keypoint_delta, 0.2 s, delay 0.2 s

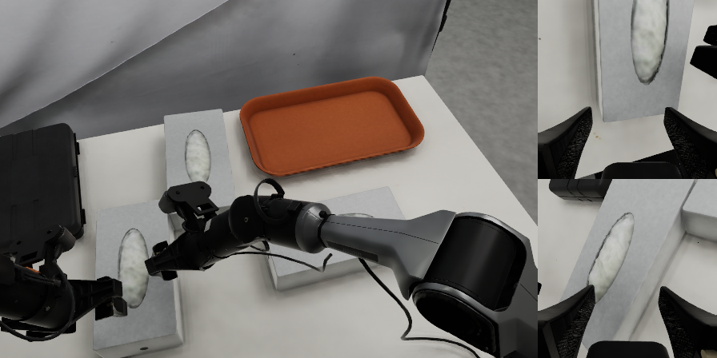R -155 641 304, -66 75 9, 66 51 56, 65. L -250 617 207, 26 95 14, 94 -29 19, 76. Camera 733, 0 81 59, 100 0 0

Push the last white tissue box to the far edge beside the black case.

R517487529517522500505494516 L531514451454525525434486513
